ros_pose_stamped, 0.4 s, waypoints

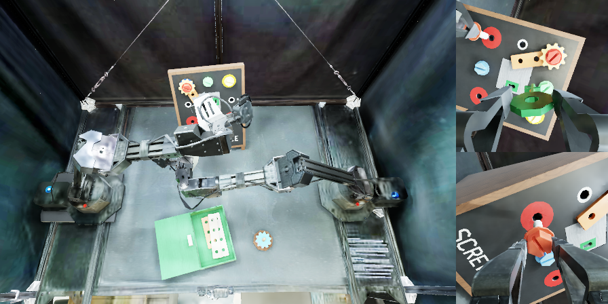R 180 101 161, 98 3 -20, 20 -23 95, 23. L 159 52 334, 78 26 -57, 48 34 81, 40. Camera -286 -20 962, 44 -1 -90, -1 -100 0
right_pose: {position: {x: 0.1798, y: 0.1009, z: 0.1609}, orientation: {x: 0.600, y: 0.490, z: 0.503, w: 0.383}}
right_gripper: {position: 0.0232}
left_pose: {position: {x: 0.1587, y: 0.0519, z: 0.3335}, orientation: {x: 0.457, y: 0.761, z: 0.349, w: 0.301}}
left_gripper: {position: 0.0396}

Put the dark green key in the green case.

right_pose: {position: {x: 0.1809, y: 0.1030, z: 0.1675}, orientation: {x: 0.601, y: 0.487, z: 0.509, w: 0.378}}
right_gripper: {position: 0.0000}
left_pose: {position: {x: 0.1881, y: 0.0626, z: 0.3565}, orientation: {x: 0.502, y: 0.690, z: 0.429, w: 0.297}}
left_gripper: {position: 0.0000}
